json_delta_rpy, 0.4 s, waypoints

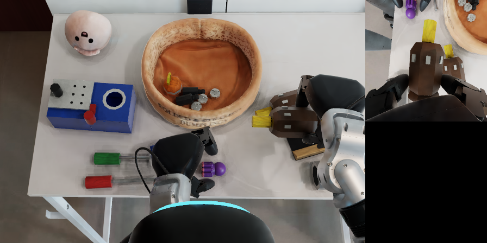R 333 -170 105, -4 25 -97, 99 13 -1, 48, tips -17 55 129, -18 112 126, -50 44 58. L 277 -14 25, 5 -54 -84, 99 -10 12, 43, tips 11 57 125, 13 109 131, 46 41 54. Camera 1 3 849, 40 4 -92, 3 -100 -3

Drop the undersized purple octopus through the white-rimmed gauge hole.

{"right": {"position": {"x": -0.1, "y": 0.0, "z": -0.1}, "grip": 0.00, "thumb": {"thumb_x": 0.1, "thumb_y": 0.8, "thumb_z": -0.2}, "index": {"index_x": 0.0, "index_y": 0.1, "index_z": 0.0}, "middle": {"middle_x": 0.0, "middle_y": 0.0, "middle_z": -0.1}}, "left": {"position": {"x": 1.0, "y": -2.8, "z": -11.3}, "rotation": {"roll": 0.1, "pitch": 0.1, "yaw": 0.0}, "grip": 0.43, "thumb": {"thumb_x": -0.1, "thumb_y": 0.4, "thumb_z": 0.0}, "index": {"index_x": -0.1, "index_y": -0.4, "index_z": -0.1}, "middle": {"middle_x": 0.0, "middle_y": 0.0, "middle_z": -0.1}}}
